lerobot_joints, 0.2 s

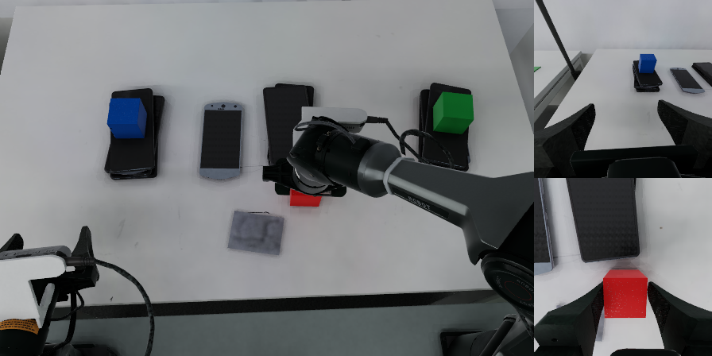R joints 46 106 -64 -14 48 57, 273 -67 38, 22 -2 -98, -6 -100 1, 62. L joints 2 -3 2 -4 27 0, 166 302 108, 91 6 -41, 8 -100 3, 94. Camera -13 11 728, 40 -2 -92, -2 -100 1
{"right_j1.pos": 45.7, "right_j2.pos": 106.1, "right_j3.pos": -64.3, "right_j4.pos": -13.9, "right_j5.pos": 48.0, "right_j6.pos": 56.8, "right_grip.pos": 66, "left_j1.pos": 2.2, "left_j2.pos": -2.8, "left_j3.pos": 2.3, "left_j4.pos": -4.0, "left_j5.pos": 27.3, "left_j6.pos": -0.4, "left_grip.pos": 100}

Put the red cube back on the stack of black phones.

{"right_j1.pos": 46.1, "right_j2.pos": 105.8, "right_j3.pos": -63.7, "right_j4.pos": -14.4, "right_j5.pos": 46.8, "right_j6.pos": 57.3, "right_grip.pos": 55, "left_j1.pos": 2.2, "left_j2.pos": -2.8, "left_j3.pos": 2.3, "left_j4.pos": -4.0, "left_j5.pos": 27.3, "left_j6.pos": -0.4, "left_grip.pos": 100}
